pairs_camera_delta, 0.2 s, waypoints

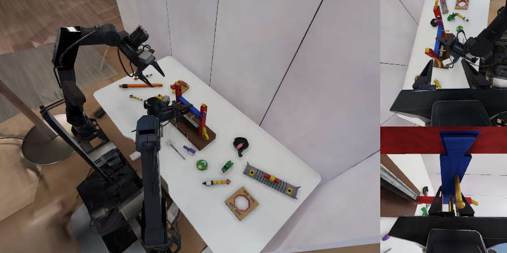R 1 -88 950, 93 -29 22, 1 -59 -81, 26. L -143 -201 868, 65 68 34, -62 73 -29, 69. Camera 900, 0 -57 -82

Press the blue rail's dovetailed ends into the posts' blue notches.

R: position x=+4 y=-2 z=+1 rotation rx=+0.1 ry=-0.1 rz=+0.1 grip=-26 | L: grip=+1
